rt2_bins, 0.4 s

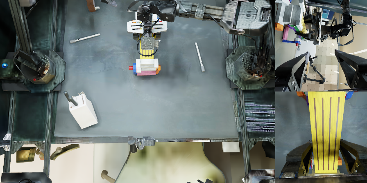R 101 -4 126, -17 1 -98, -1 100 1, 54. L 227 116 231, -77 -64 0, 11 -14 98, 63. Camera -291 28 1039, 18 1 -98, -1 -100 -1

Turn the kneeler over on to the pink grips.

0 128 128 129 128 128 128 204 128 128 128 128 128 128 0
